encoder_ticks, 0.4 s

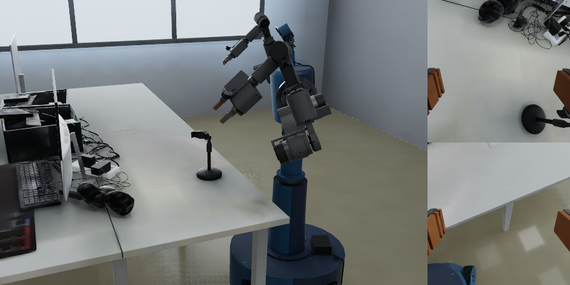R joints -105 6 115 -81 112 23, 326 -490 380, 71 1 -70, -1 -100 -3, 68. L joints -73 -6 -115 81 -111 128, 330 488 374, 70 -2 -71, 35 -86 37, 68. Base. Head 0 32. Camera 298 1998 818, 3 -94 -34, -100 -4 0
849,2114,3359,1127,3323,2310,68,1218,1981,736,2968,786,3508,68,0,0,2048,2048,2413

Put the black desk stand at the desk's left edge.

849,2114,3359,1127,3323,2310,68,1218,1981,736,2968,786,3508,67,20,3,2033,2048,2413
